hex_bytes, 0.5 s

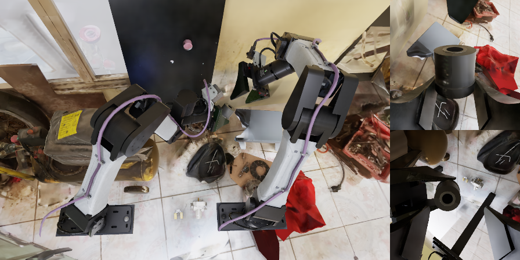R 206 650 397, -58 81 6, 81 57 16, 77. L 152 712 352, 91 24 34, 40 -31 -86, 48. Camera 1179, 6 92 38, 100 -7 0

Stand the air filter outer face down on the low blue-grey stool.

8067F67FB7FA80D7F420A7FA8008077F68057FFF19
